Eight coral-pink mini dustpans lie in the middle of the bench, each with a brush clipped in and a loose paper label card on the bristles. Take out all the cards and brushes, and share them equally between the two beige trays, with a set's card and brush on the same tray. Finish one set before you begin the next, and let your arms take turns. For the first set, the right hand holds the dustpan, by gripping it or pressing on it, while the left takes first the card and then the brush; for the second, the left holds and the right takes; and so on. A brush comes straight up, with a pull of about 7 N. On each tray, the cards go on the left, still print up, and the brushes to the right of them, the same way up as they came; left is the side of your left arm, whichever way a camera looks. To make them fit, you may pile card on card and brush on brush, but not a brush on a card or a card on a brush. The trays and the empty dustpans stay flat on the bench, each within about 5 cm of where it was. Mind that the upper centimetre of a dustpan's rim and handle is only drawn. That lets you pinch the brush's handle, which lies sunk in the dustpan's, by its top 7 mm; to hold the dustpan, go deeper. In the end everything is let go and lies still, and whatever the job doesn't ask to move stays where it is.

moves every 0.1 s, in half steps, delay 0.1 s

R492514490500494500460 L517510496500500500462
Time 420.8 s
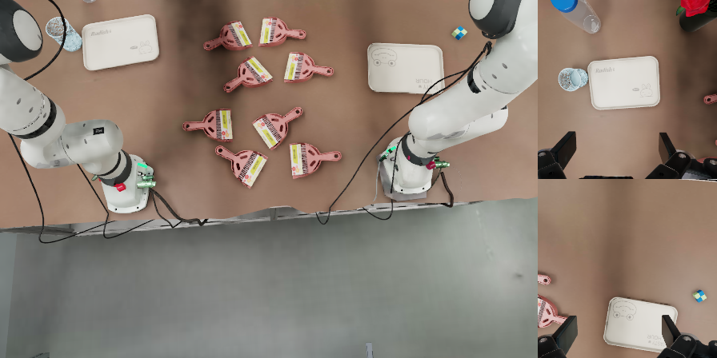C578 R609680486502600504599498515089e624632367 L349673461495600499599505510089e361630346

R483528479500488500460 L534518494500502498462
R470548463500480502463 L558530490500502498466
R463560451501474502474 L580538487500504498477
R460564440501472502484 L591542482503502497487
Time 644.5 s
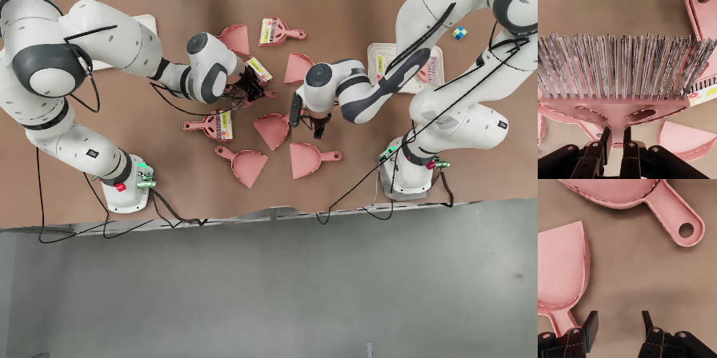C578 R544780357515599496517501599050e622635375 L489768389545589506485501599017e390634343

R425500590506526510500 L424492557
R425498590506526510500 L424492557
R425498590506526510500 L424492555
R426496588506526510500 L422494554502500499490
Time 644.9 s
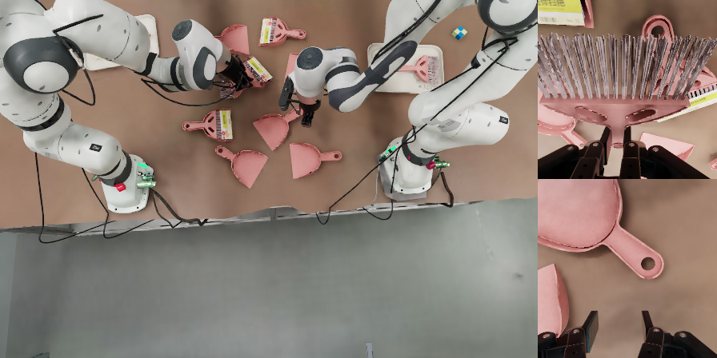C578 R534780369511599495528501596050e617637376 L478768399545589506485501599017e385633344

R425496584503528511500 L423494552
R424498580501530511500 L419496550
R422500579499530512500 L419496550
R424502578497530512500 L419496550502500499490
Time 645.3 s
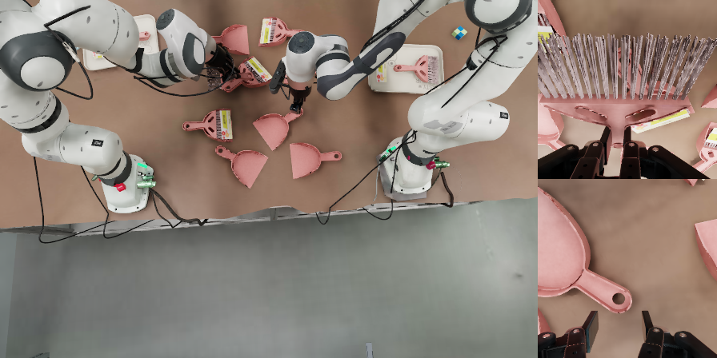C578 R525779381507600496539501592050e613639379 L466768408546589506484501599017e381632344

R424504580498530510500 L417496551
R426504580498530510500 L412496552
R426506580498528508500 L413498550502500499490
R427506583498528508500 L411498549
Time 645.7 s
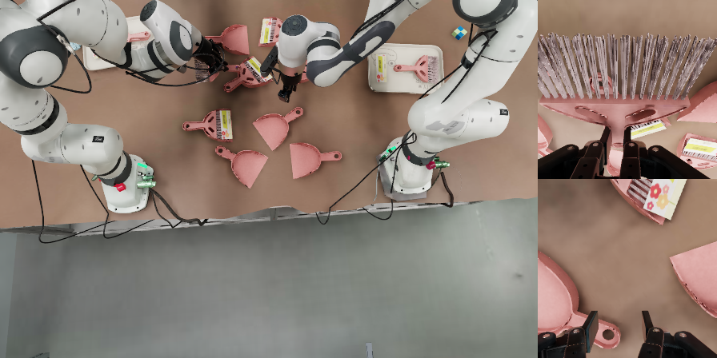C578 R515779392501600494551505586050e611644385 L455768416547588507484501599017e378631344

R429506585499528506500 L411500548503500497490
R433506586499528506500 L412500546
R432508588499528504500 L410500545503500497490
R432508588499530504500 L410500545
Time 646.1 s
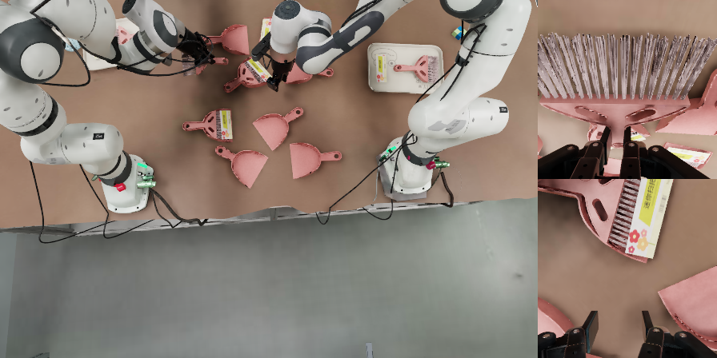C578 R506779403495600492560509579050e608649391 L442769424548587508483501599017e375631345

R432508588497528503500 L412500546503500497490
R432510588497528503500 L412500546
R434510588497528503500 L413500548503500495490
R434510588495530503500 L415500549
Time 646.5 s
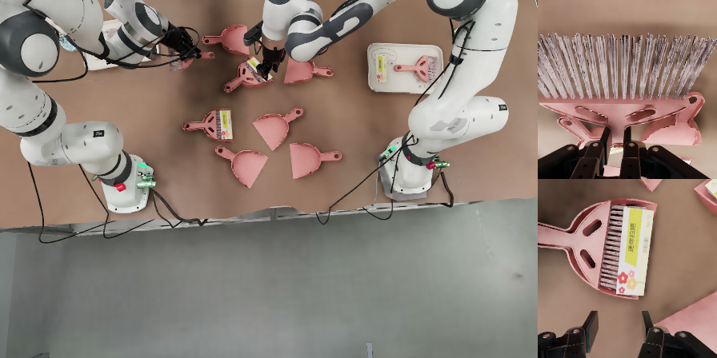C578 R495779416490599491570513570050e604657396 L427769431550586509482500598017e371631346

R443512576496526501500 L415500550501500494490
R450512566496522501500 L415502550
R457512555496520501500 L415506550501500494490
R471510540498516500500 L412512552
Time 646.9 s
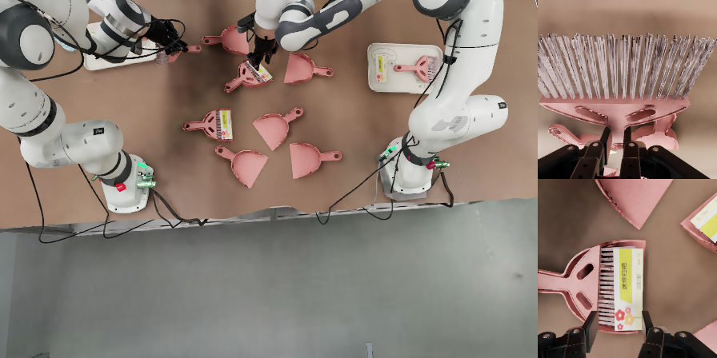C578 R488780424487599490576516564050e601663400 L415768436552585511481500598017e368631347

R483506527499512498500 L410518551499502496490
R494504517499508496500 L410520551499502496490
R498500514501508496500 L410522551
R501498513501508496500 L409524551499504496490
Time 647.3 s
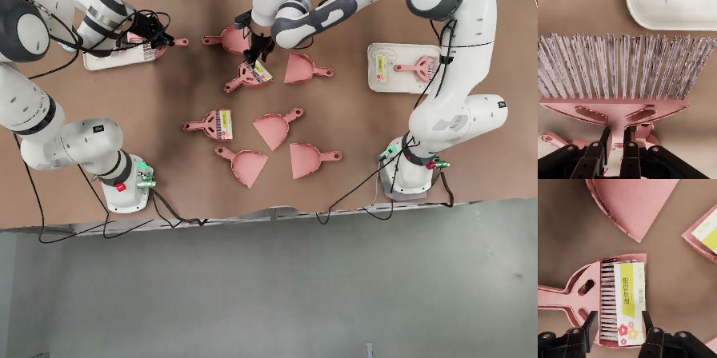C578 R485781426486598490577517561050e599666401 L402768443555583512480499598017e364632350

R503500513501506496500 L410524551499504496490
R503500511 L409524551499504496490
R502500509 L407524550499502496490
R501498504 L407524548499502496490
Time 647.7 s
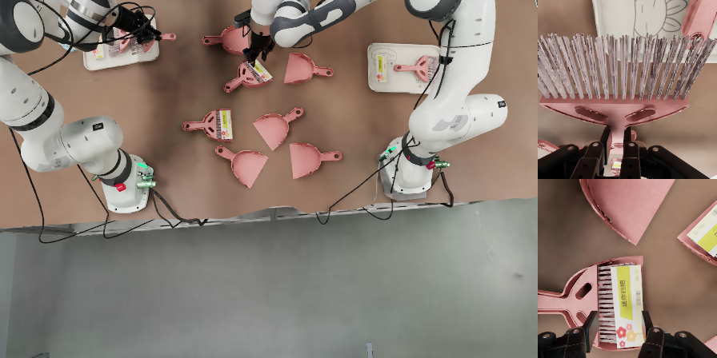C578 R485781428487599490579516559050e598667401 L389769449557581513479499598017e359634354

L405526548499502496490
L405526548497504495490
L405528548497504495490
L405528548497504495490
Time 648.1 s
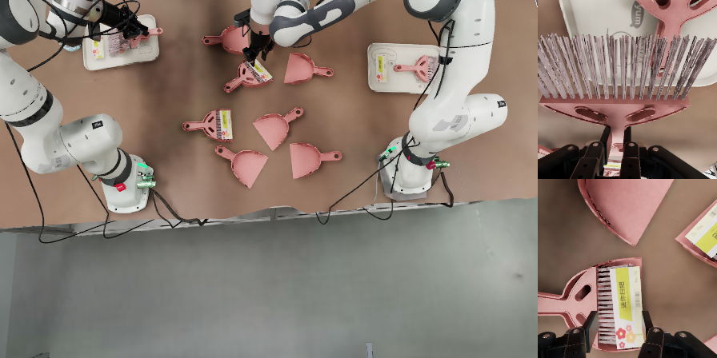C578 R485781428488599490579516559050e598667401 L375769456560579514479499598017e352637359

L403530547499502496490
L408546545499502496490
L413560542497504495490
L438580532497504497490
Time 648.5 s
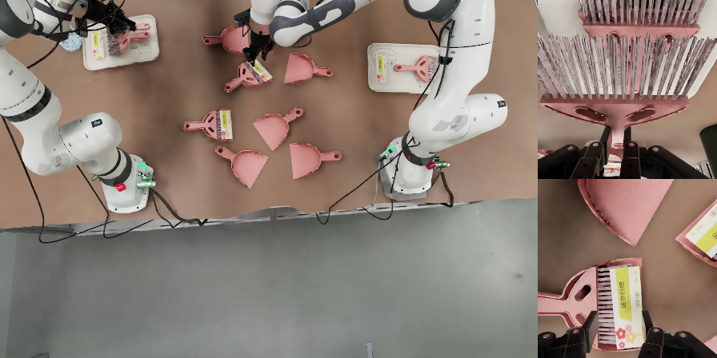C578 R485781428488599490579516559050e598667401 L363770461562577516478498597017e347641363

L459596523
L478586513
L487570509
L485548511
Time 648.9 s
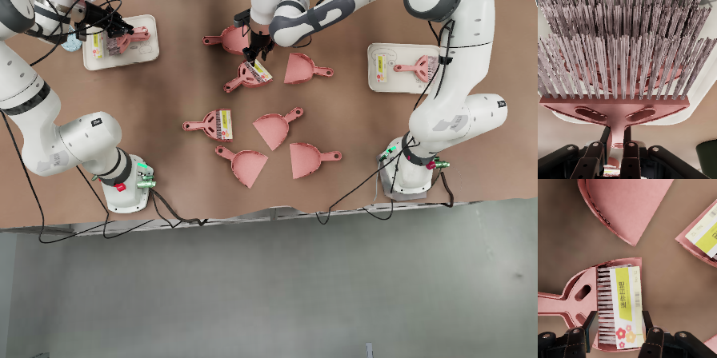C578 R485781428488599490579516559050e598667401 L359779463564575514479500598017e342647369

L484532513
L483526510500500506531
L483524508499500506531
L484512506499500506530
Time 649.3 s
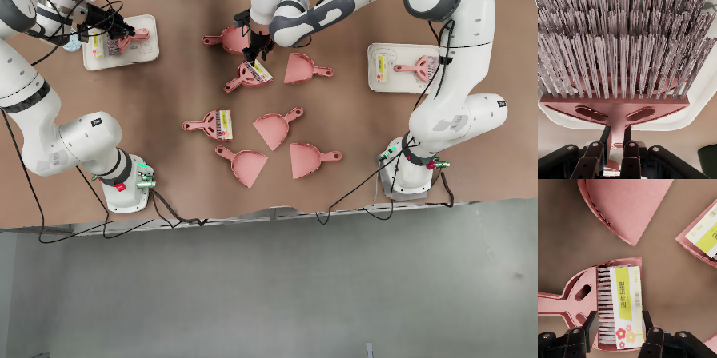C578 R485781428488599490579516559050e598667401 L359781464565575514479500598028e341649371

L484502504499500506520
L486472505499500506510
L487452501
L488436497
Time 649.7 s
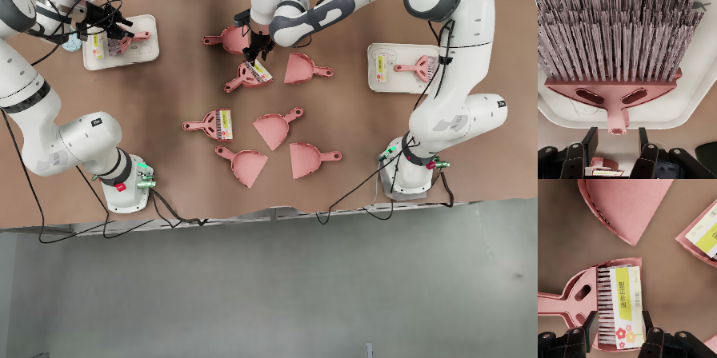C578 R485781428488599490579516559050e598667401 L358780465564575515479499598048e342649371

L492448490
L493452486493500502500
L494462482493500502500
L493468480491500502500
